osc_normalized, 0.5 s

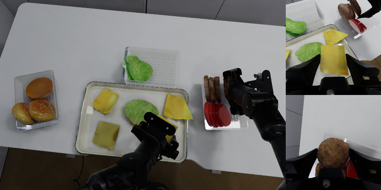R 451 -265 63, 51 -1 -86, -80 -36 -48, 95. L 274 -40 84, 54 -28 -79, -45 -89 1, 76. Camera 156 11 759, 33 3 -95, 11 -99 1

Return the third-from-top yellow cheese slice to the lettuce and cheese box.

[-0.004, 0.001, 0.005, 0.000, 0.000, 0.000, -0.84, 0.424, 0.043, 0.153, -0.010, -0.040, 0.091, -0.42]
